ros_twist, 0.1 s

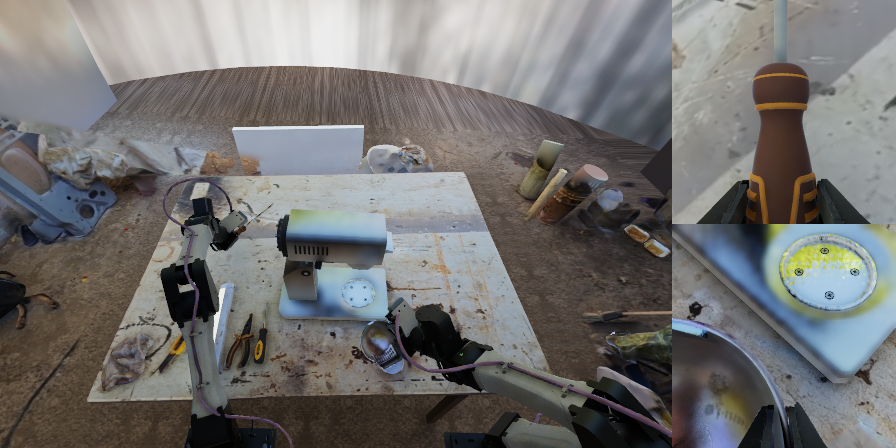R 261 -86 115, 55 54 -63, 70 -72 0, 6. L 611 444 66, 56 -10 -82, -56 -77 -29, 29. Camera -86 46 924, 66 2 -75, 2 -100 -1

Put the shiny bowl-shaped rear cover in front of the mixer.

right_twist: {linear: {x: -0.014, y: 0.106, z: -0.018}, angular: {x: 0.04, y: 0.00, z: 0.10}}
right_gripper: {position: 0.000}
left_twist: {linear: {x: -0.025, y: -0.006, z: -0.046}, angular: {x: -0.17, y: 0.21, z: 0.18}}
left_gripper: {position: 0.000}
